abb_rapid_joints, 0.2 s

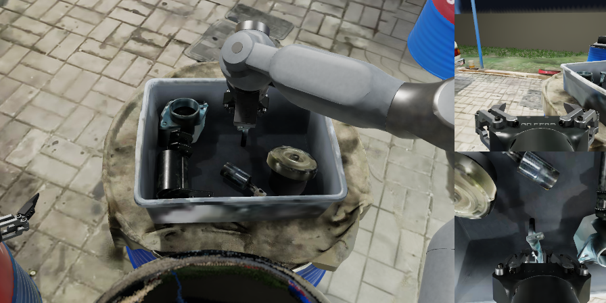R joints -143 -72 96 75 -14 23 -62, 650 -93 74, 37 -5 -93, 14 99 1, 24. L joints 109 -61 -75 -134 -43 34 23, 424 338 148, 92 -27 -28, -27 -96 1, 102. Camera -1 4 848, 58 -6 -81, -3 -100 5
T_ROB_R: MoveAbsJ [-142.6,-71.7,95.8,75.4,-14.4,22.7,-61.9], vmax, fine, tool0;
T_ROB_R: g_MoveTo 24.0;
T_ROB_L: MoveAbsJ [109.5,-60.9,-75.1,-133.6,-43.2,33.5,22.6], vmax, fine, tool0;
T_ROB_L: g_MoveTo 101.8;

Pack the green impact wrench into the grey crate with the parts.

T_ROB_R: MoveAbsJ [-142.6,-71.7,95.6,75.7,-14.5,22.5,-61.9], vmax, fine, tool0;
T_ROB_R: g_MoveTo 39.0;
